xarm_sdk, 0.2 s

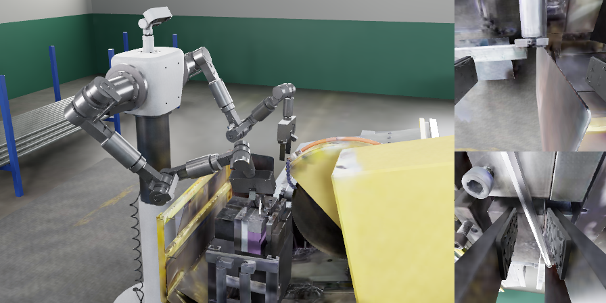R 480 -15 18, 11 44 -89, -99 0 -12, 23. L 475 416 78, -1 -2 -100, -3 -100 2, 94. Camera 958 -1669 868, -33 88 -34, 94 35 0
right.set_servo_cartesian([479.9, -14.5, 17.8, -172.6, 25.7, -86.9])
right.set_gripper_position(212)
left.set_servo_cartesian([474.5, 415.7, 77.9, 178.8, 0.8, -1.7])
left.set_gripper_position(849)

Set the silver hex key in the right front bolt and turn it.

right.set_servo_cartesian([480.9, -16.1, 17.2, -172.4, 25.7, -86.5])
right.set_gripper_position(0)
left.set_servo_cartesian([474.5, 415.4, 77.9, 178.8, 0.8, -1.7])
